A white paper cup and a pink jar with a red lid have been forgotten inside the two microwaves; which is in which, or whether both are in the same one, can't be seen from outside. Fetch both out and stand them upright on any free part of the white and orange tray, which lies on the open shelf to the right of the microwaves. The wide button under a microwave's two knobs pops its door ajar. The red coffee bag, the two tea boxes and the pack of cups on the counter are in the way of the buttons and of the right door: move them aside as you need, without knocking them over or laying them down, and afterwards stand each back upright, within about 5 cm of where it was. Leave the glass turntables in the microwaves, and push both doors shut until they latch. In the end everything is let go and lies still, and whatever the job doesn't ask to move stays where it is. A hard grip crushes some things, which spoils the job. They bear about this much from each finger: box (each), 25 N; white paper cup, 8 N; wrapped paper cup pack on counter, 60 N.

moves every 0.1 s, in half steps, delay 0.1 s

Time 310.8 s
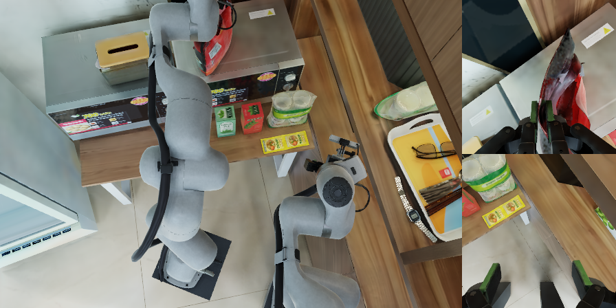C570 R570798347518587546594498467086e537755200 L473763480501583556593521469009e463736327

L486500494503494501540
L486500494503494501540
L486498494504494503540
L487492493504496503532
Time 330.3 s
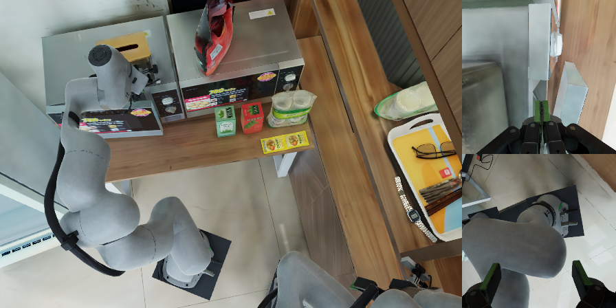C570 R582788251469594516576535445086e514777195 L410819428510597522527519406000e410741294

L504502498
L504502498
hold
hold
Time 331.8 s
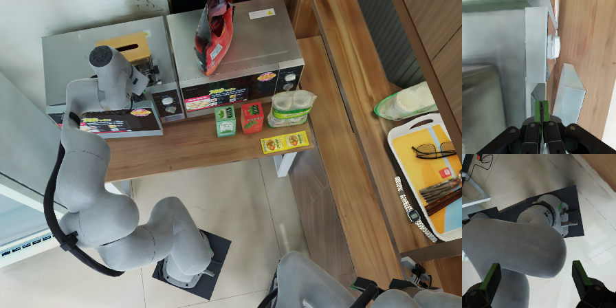C570 R582788251469594516576535445086e514777195 L411820427510597521526518405000e410742294

L494568492503494501500
L495566485503490501500
L498548461503484501500
L496530439503476501500
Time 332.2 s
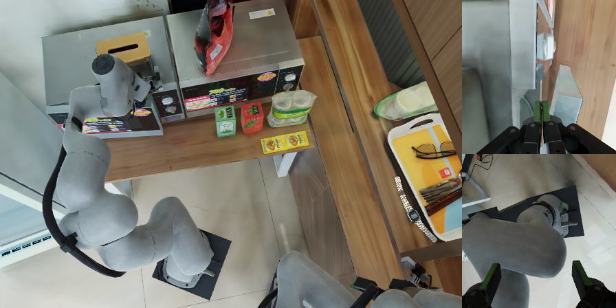C570 R582788251469594516576535445086e514777194 L412828424511597521528517406000e410742293

L495516420500470500500
L496506408502468499500
L497504405503466496500
L495502402503464496500
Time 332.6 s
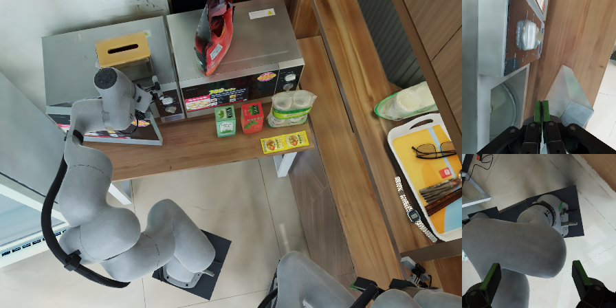C570 R582788251469594516576535445086e514777194 L411830413508598520540516410000e412742283

L494502400502464495500
L493502398500464496500
L489502398499464494500
L484502398497462495500
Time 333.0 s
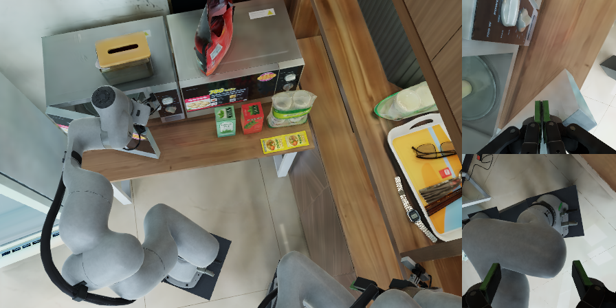C570 R582788251469594516576535445086e514777194 L409831399506597522555515418000e415745268

L483502399498462496500
L476502400498462496500
L472502400498462496500
L471502403498464496500
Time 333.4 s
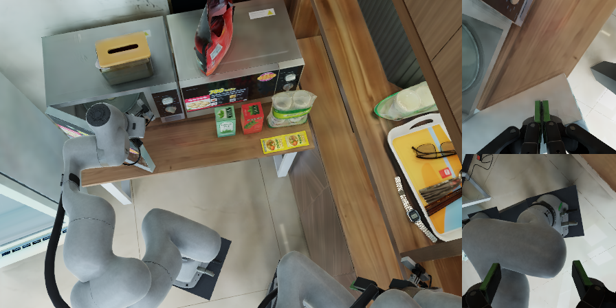C570 R582788251469594516576535445086e514777194 L405830385504598521569512429000e420749254

L466502405498464496500
L462502407498464496500
L459502411498462496500
L454502413498462496500
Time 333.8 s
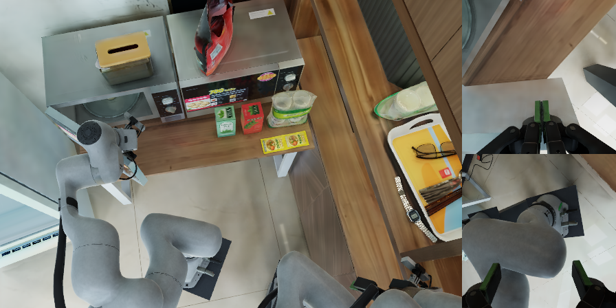C570 R582788251469594516576535445086e514777194 L398830371503598520581510442000e427755243

L450504415498462496500
L448504419496464497500
L443504423496464496500
L438504426496462496500
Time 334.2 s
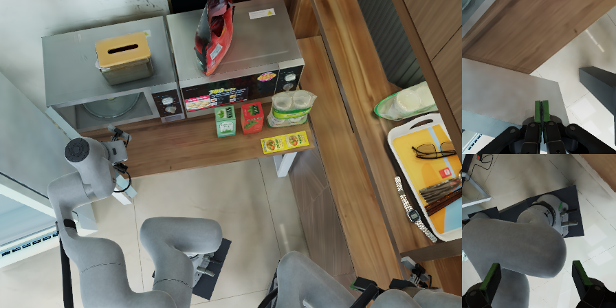C570 R582788251469594516576535445086e514777194 L390830359501598520590508457000e436759235

L434506430496462496500
L426504434496462496500
L420504435495462494500
L417502437495462494500
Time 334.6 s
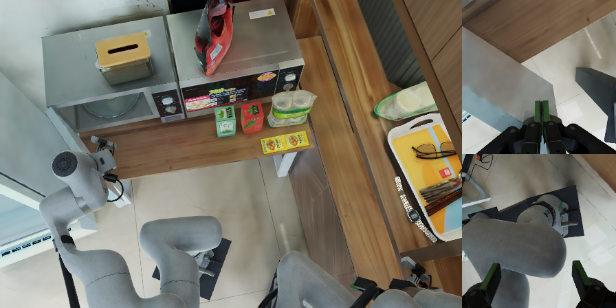C570 R582788251469594516576535445086e514777194 L381831349499598519596506474000e443760233

L410502442495462494500
L405504445493462495500
L409506449491464496500
L405506454488464495500
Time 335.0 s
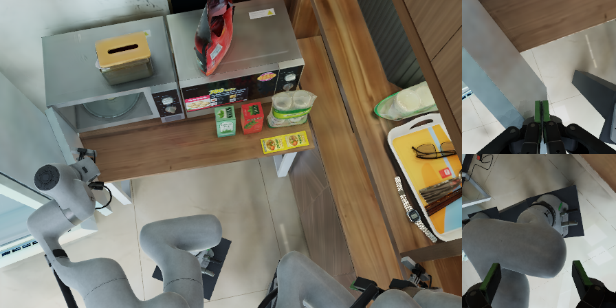C570 R582788251469594516576535445086e514777194 L370830340499598520600503491000e445760233

L400506457488462495500
L407506462489466496500
L429498475489472496500
L452492489492476497500
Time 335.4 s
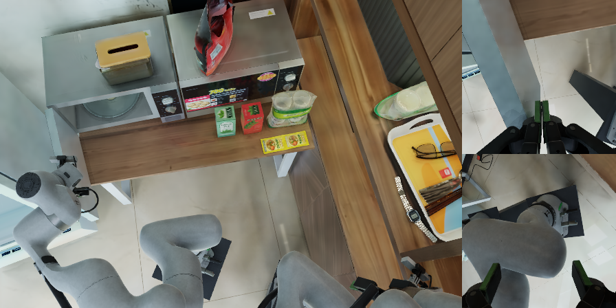C570 R582788251469594516576535445086e514777194 L359830333498599517600501507000e444756236

L486484516486480498500
L512480537480482496500
L527482563470480493500
L532486580460478491500
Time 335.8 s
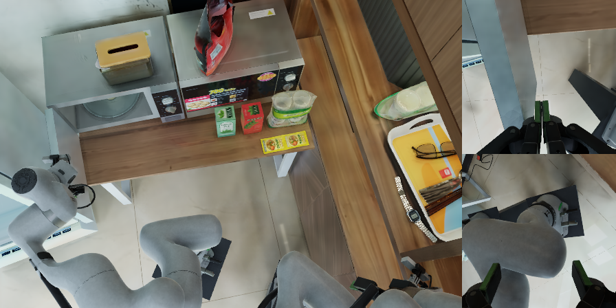C570 R582788251469594516576535445086e514777194 L358828334497599512599501515000e443752241

L524498591455478491500
L516504597453482490500
L511508597453482490500
L504514597458486488500
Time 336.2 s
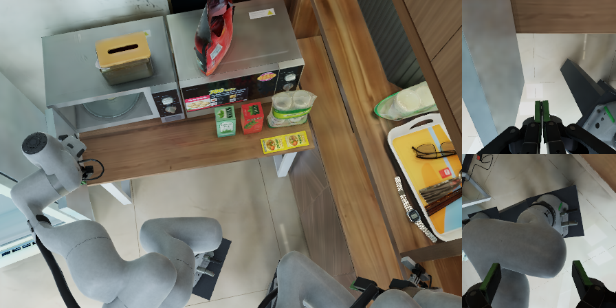C570 R582788251469594516576535445086e514777194 L365828346501600496597500522000e436743255

L497518596464488487500
L491522592469490487500
L487526589479494486540
L483530591489498483540
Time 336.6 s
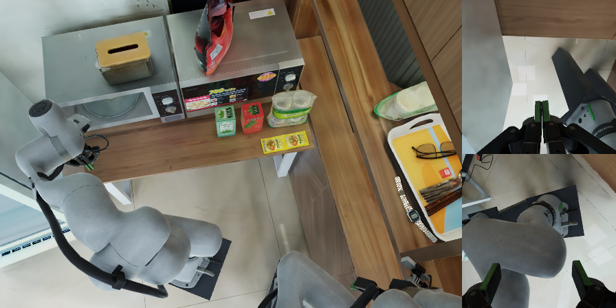C570 R582788251469594516576535445086e514777194 L369831361510598482596496527002e432734280

L481532590496500484540e545492708
L472538590509502487540
L466546593518502491540
L464554588525500492540
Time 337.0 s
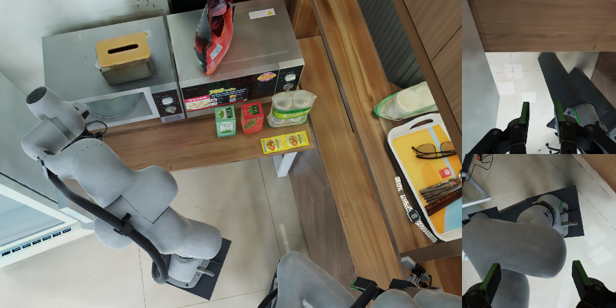C570 R582788251469594516576535445086e514777194 L371836374521596483595484527036e436732303

L465554581533498495540
L465552573541496497537e510516569
L469548567547492501527
L473546558551490503518
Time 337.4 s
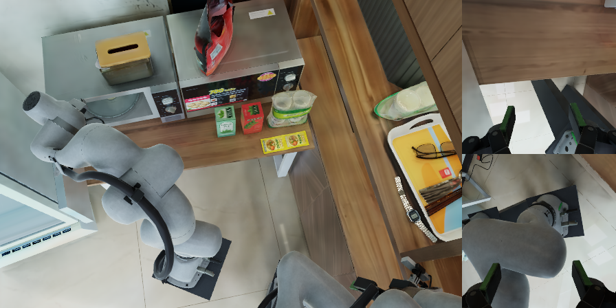C570 R582788251469594516576535445086e514777194 L369844386527596500593474524072e438733317

L479542547553488507509
L481538539554486509500
L486532534555484511500
L491524531556484512500
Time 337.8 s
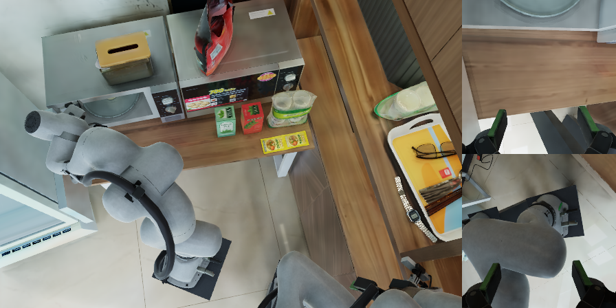C570 R582788251469594516576535445086e514777194 L366850394524594525593470522085e438734317

L496520527556484514500
L497516524556484517500
L496514520554482518500
L494514514550482519500
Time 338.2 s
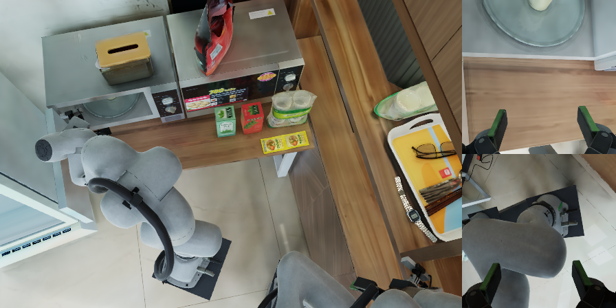C570 R582788251469594516576535445086e514777194 L366854399516584552593469521085e438733314

L492514511549482522500
L491514509546484524500
L489514505545484527500
L488516506543484528500
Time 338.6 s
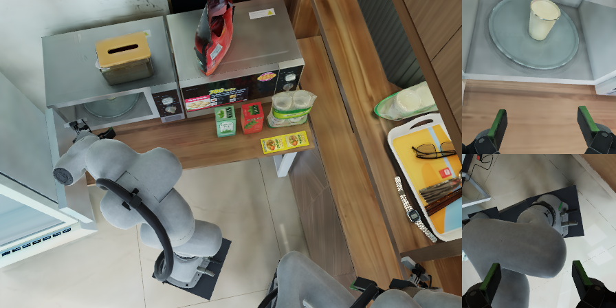C570 R582788251469594516576535445086e514777194 L367855403505567574594471520085e438733314

L488518506545488527500
L488522506543490528500
L485526505542494530500
L483528506540496531500
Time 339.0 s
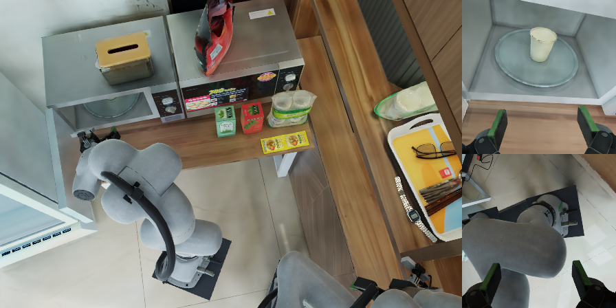C570 R582788251469594516576535445086e514777194 L367856406494546589596478518085e438734319

L482534505539500532500
L482538505535504529500
L482538500523504524500
L482540500519508520500
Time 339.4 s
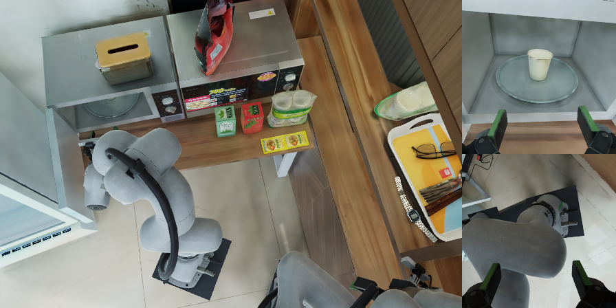C570 R582788251469594516576535445086e514777194 L368857408491523597598487513085e436740332

L481536503517510521500
L479530508519512520500
L477530507515510517500e480582593
L479532508512510514500e486582588
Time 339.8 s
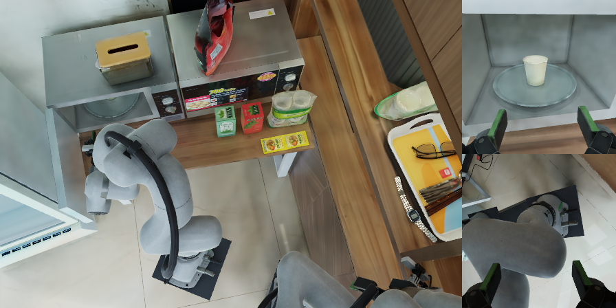C570 R582788251469594516576535445086e514777194 L368859408495511599600495506085e432748343

L483530506505506511500
L484526504500504509500
L483518502498502505500
L485510501
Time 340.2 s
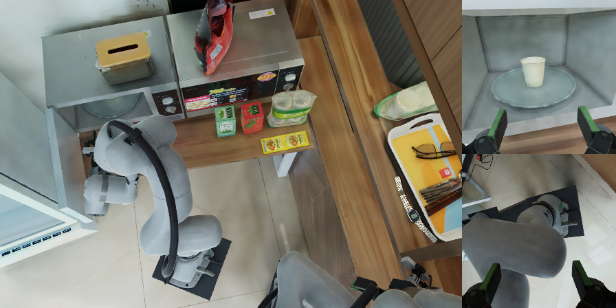C570 R582788251469594516576535445086e514777194 L367862409499506600600498501085e430755351

L485506501
L486506498
L487506497
L490506498
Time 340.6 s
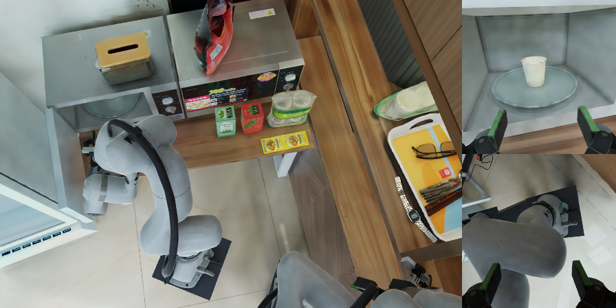C570 R582788251469594516576535445086e514777194 L366862409499507600600499501085e430756352

L496504500
hold
hold
hold
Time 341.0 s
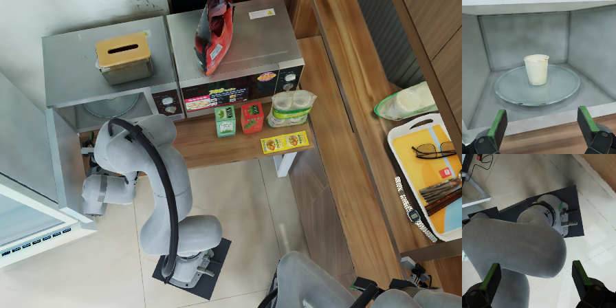C570 R582788251469594516576535445086e514777194 L365863409499507600600500501085e430758353

hold
hold
hold
hold
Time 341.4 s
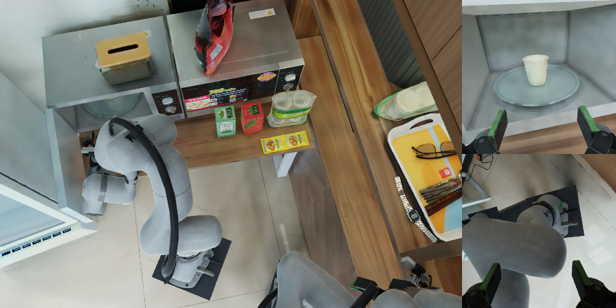C570 R582788251469594516576535445086e514777194 L365863410499507600600500501085e430758354

L499502507
L499502516
L497508539500498500500
L497514560e531526534
L495524579497496499500e537534542
L496534589495496498500
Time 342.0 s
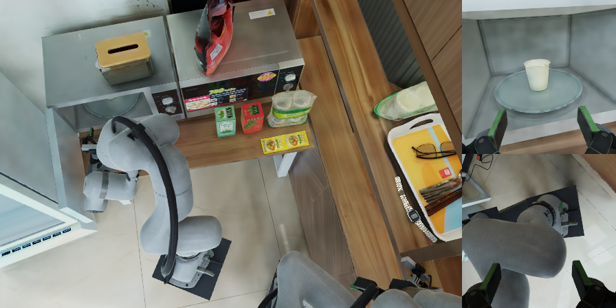C570 R582788251469594516576535445086e514777194 L365862414497505600600501502085e432759355

L494540595493498499500
L491538597495498498500
L485534590495496498500
L483530582496496497500
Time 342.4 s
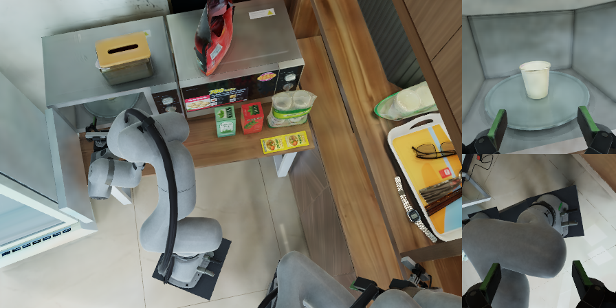C570 R582788251469594516576535445086e514777194 L366865427497505600600501503085e437763360

L485528568496496497500
L486524556495496498500
L488522547494496496500
L489518539495496498500
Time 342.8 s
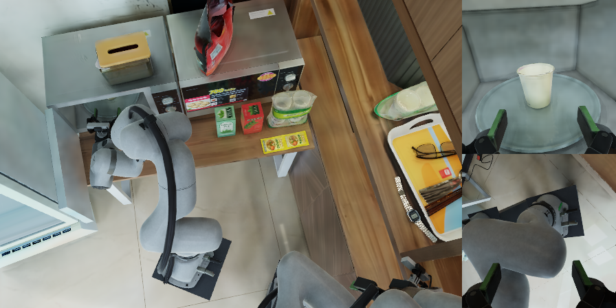C570 R582788251469594516576535445086e514777194 L365867437496505600600501504085e438766363

L490514534
L490514530
L489514523
L489514523496496497500
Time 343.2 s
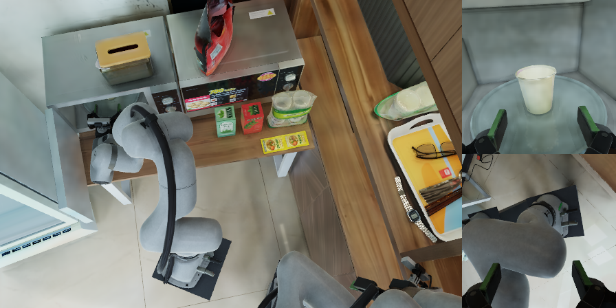C570 R582788251469594516576535445086e514777194 L364867441496505600600501504085e439768364

L491514522496496497500
L492514524496496497500
L492512520496498497500
L491512513496498497500e487498496
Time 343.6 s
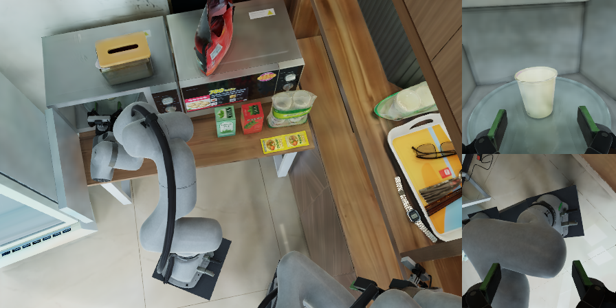C570 R582788251469594516576535445086e514777194 L364867444496505600600501504085e439768364

L491512509496496497500
L489512505496496497500
L488510504496496497500
L487508502496496497500
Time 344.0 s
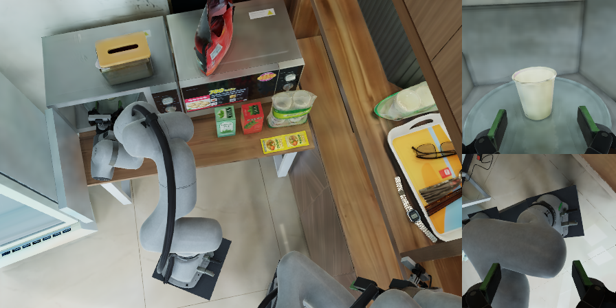C570 R582788251469594516576535445086e514777194 L365868445496506600600501504085e439769364

L488506504
L492502502
hold
L502496499
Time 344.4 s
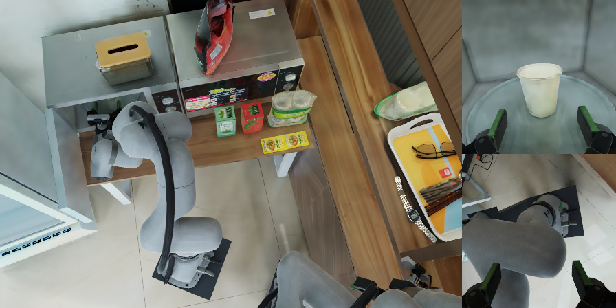C570 R582788251469594516576535445086e514777194 L363869445494507600600500506085e437769364

L506496499
L506496499
L505496497
L504498496
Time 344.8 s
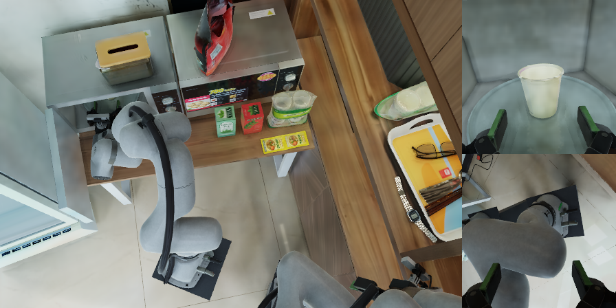C570 R582788251469594516576535445086e514777194 L363869446494507600600500506085e437769364

L504498496
L502500495
L502500495
L502500495
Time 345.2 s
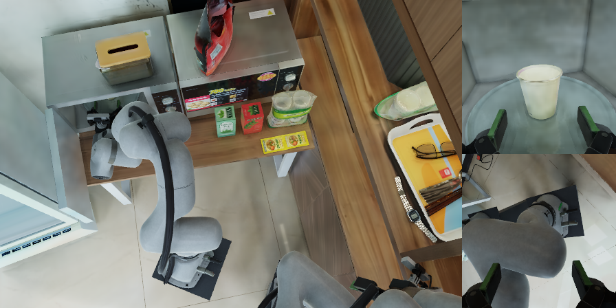C570 R582788251469594516576535445086e514777194 L363869446495507600600500505085e437768364

L503500496
hold
hold
hold
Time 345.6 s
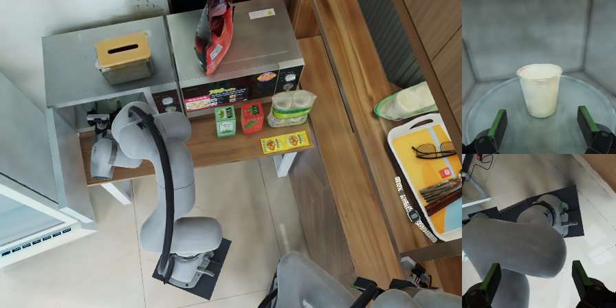C570 R582788251469594516576535445086e514777194 L363869445495507600600499505085e437768364

hold
L501500506
L500500513
L498500532
L498502550
L497504569
L493508580
L490510581e491528513
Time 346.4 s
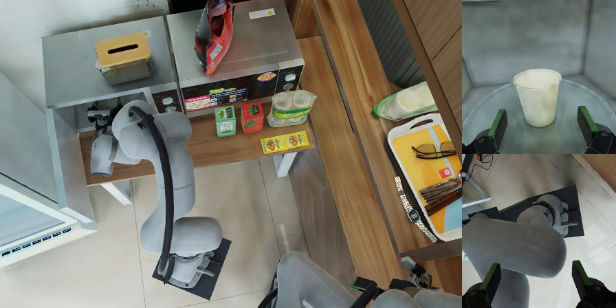C570 R582788251469594516576535445086e514777194 L364868450496507600600500504085e437768364

L485514581e488532515
L482518567
L480518553
L480522535
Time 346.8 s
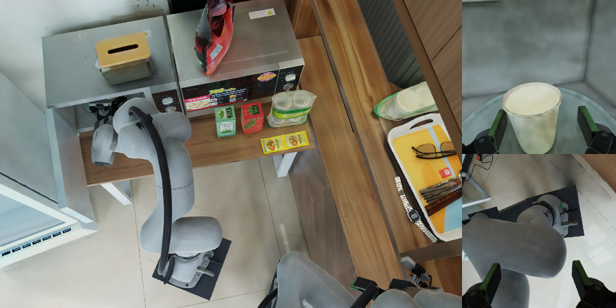C570 R582788251469594516576535445086e514777194 L365867460496508600600501504085e437769364

L480522523
L482522518
L483522515
L485520514
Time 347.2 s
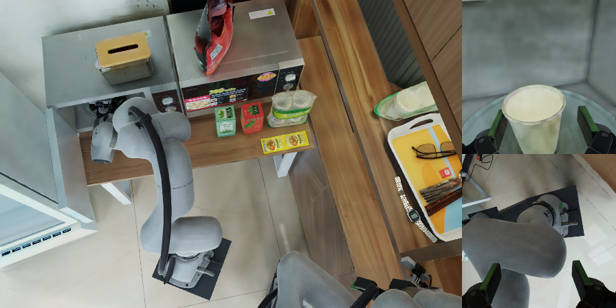C570 R582788251469594516576535445086e514777194 L364867461496508600600501503085e436770364

L486520516
L489518514501498497482
L492514511501498497482
L496508504499500498485
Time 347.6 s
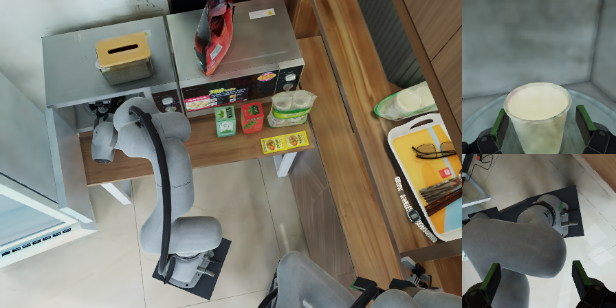C570 R582788251469594516576535445086e514777194 L363869463495507600600500505077e436772366

L496502502500500500495
L499496498
L501494497
L501494497
